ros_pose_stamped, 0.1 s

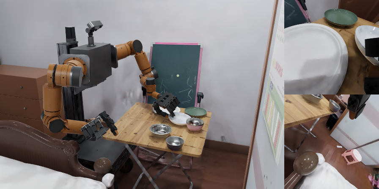R 336 -556 145, 79 -1 -61, 3 100 1, 150, tips -94 -46 167, -184 -207 115, -160 -231 111, -37 -91 43, -19 -109 35. L 552 65 32, 35 12 -93, 93 -17 33, 0, tips -101 86 136, -86 95 127, -44 76 98, -37 90 44, -18 109 35. Camera 938 -1678 862, -32 88 -34, 94 34 0
right_pose: {position: {x: 0.3360, y: -0.5555, z: 0.1453}, orientation: {x: 0.016, y: 0.898, z: 0.000, w: 0.439}}
right_gripper: {position: 0.1500}
right_thumb: {thumb_x: -0.0940, thumb_y: -0.0456, thumb_z: 0.1671}
right_index: {index_x: -0.1841, index_y: -0.2069, index_z: 0.1153}
right_middle: {middle_x: -0.1605, middle_y: -0.2310, middle_z: 0.1113}
right_ring: {ring_x: -0.0375, ring_y: -0.0907, ring_z: 0.0427}
right_little: {little_x: -0.0188, little_y: -0.1090, little_z: 0.0349}
left_pose: {position: {x: 0.5524, y: 0.0653, z: 0.0324}, orientation: {x: 0.744, y: 0.641, z: 0.178, w: 0.070}}
left_gripper: {position: 0.0000}
left_thumb: {thumb_x: -0.1009, thumb_y: 0.0863, thumb_z: 0.1358}
left_index: {index_x: -0.0858, index_y: 0.0950, index_z: 0.1273}
left_middle: {middle_x: -0.0436, middle_y: 0.0763, middle_z: 0.0982}
left_ring: {ring_x: -0.0366, ring_y: 0.0904, ring_z: 0.0436}
left_little: {little_x: -0.0182, little_y: 0.1091, little_z: 0.0354}

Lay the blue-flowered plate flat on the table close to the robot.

right_index: {index_x: -0.1835, index_y: -0.2065, index_z: 0.1160}
right_middle: {middle_x: -0.1601, middle_y: -0.2307, middle_z: 0.1118}
right_ring: {ring_x: -0.0379, ring_y: -0.0909, ring_z: 0.0421}
right_little: {little_x: -0.0191, little_y: -0.1091, little_z: 0.0344}
left_pose: {position: {x: 0.5525, y: 0.0651, z: 0.0554}, orientation: {x: 0.744, y: 0.642, z: 0.172, w: 0.073}}
left_thumb: {thumb_x: -0.1009, thumb_y: 0.0860, thumb_z: 0.1361}
left_middle: {middle_x: -0.0436, middle_y: 0.0763, middle_z: 0.0984}
left_ring: {ring_x: -0.0368, ring_y: 0.0906, ring_z: 0.0433}
left_little: {little_x: -0.0186, little_y: 0.1095, little_z: 0.0346}
